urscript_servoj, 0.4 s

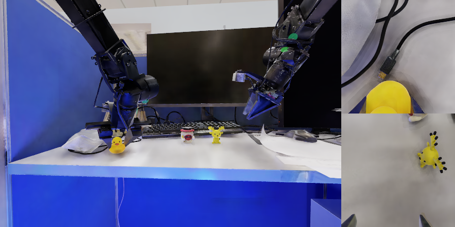R joints -3 110 85 -46 -31 -75, 431 -238 112, 29 49 -82, 95 -26 18, 57. L joints -32 120 77 -27 -35 -57, 426 147 23, 51 32 -80, 51 -86 -2, 41. Camera -39 -3 129, 100 -1 -4, -1 -100 0
servoj([-0.0553, 1.9117, 1.4852, -0.8033, -0.5360, -1.3117]) # right
rq_move(89) # right
servoj([-0.5671, 2.0991, 1.3486, -0.4746, -0.6057, -0.9986]) # left
rq_move(135) # left

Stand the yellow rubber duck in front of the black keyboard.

rq_move(88) # right
servoj([-0.5696, 2.0501, 1.3894, -0.5653, -0.5929, -0.9989]) # left
rq_move(255) # left
